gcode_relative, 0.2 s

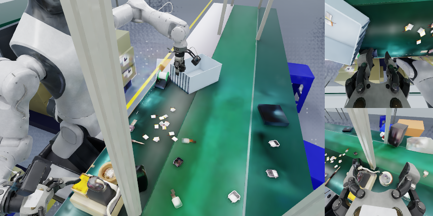R 357 -440 290, 89 37 -27, 38 -92 -2, 121. L 362 446 185, 2 0 -100, -5 -100 0, 30. Camera 639 -533 803, -27 69 -67, 93 37 0

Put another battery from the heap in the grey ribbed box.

T2 G91 G1 X-6.6 Y-25.9 Z-10.6 A0.3 B0.4 C-5.9 S31.0
